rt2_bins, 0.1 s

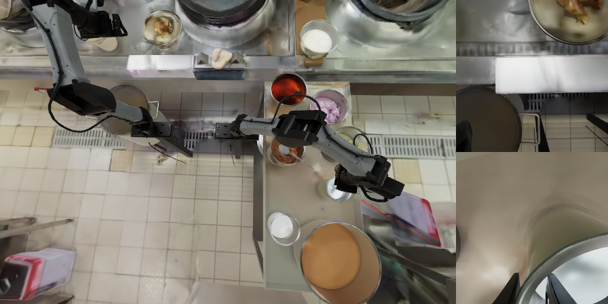R -216 -630 92, -4 -12 -99, -98 21 1, 20. L 272 256 317, 45 0 -89, 2 -100 2, 98. Camera -263 -228 870, 19 7 -98, 4 -100 -6

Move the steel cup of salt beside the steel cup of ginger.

0 128 128 128 128 128 128 204 128 128 128 128 128 128 0
